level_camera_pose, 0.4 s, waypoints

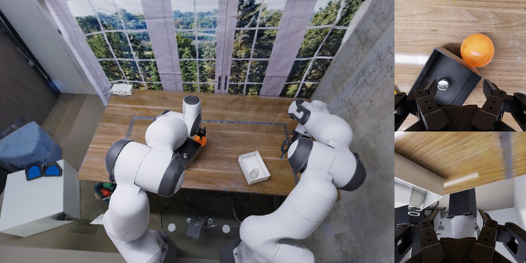R 494 1011 492, -38 68 -62, 86 2 -51, 56. L -13 1018 631, 1 100 2, 100 -1 -1, 70. Camera 1156, 1 83 55, 100 -1 0
R623753373462568438586502449056 L497754408501600502600499499070

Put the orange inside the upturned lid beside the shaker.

R640751368471580448587500451056 L501757413500600500597500475071
